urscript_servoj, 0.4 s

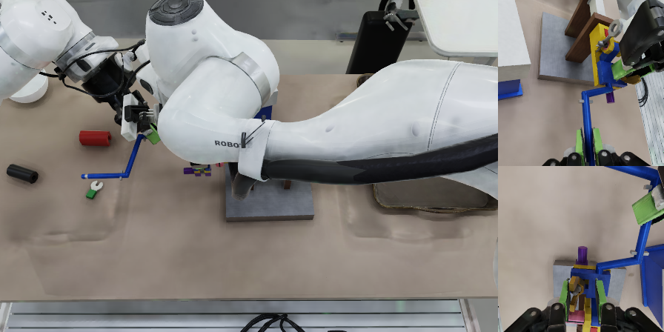R joints 16 18 39 -96 -13 110 -38, 412 73 175, 1 -1 -100, 99 12 1, 31. L joints -24 11 16 -112 -43 96 85, 475 169 154, -38 -60 -70, -86 -5 51, 10. Camera -13 -7 858, 51 -2 -86, -1 -100 2
servoj([0.2752, 0.3169, 0.6731, -1.6797, -0.2227, 1.9222, -0.6614]) # right
rq_move(161) # right
servoj([-0.4133, 0.1868, 0.2716, -1.9471, -0.7582, 1.6777, 1.4849]) # left
rq_move(225) # left

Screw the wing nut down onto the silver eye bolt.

servoj([0.2753, 0.3133, 0.6778, -1.6699, -0.2264, 1.9042, -0.6570]) # right
rq_move(149) # right
servoj([-0.4136, 0.1868, 0.2716, -1.9473, -0.7597, 1.6777, 1.4856]) # left
rq_move(255) # left
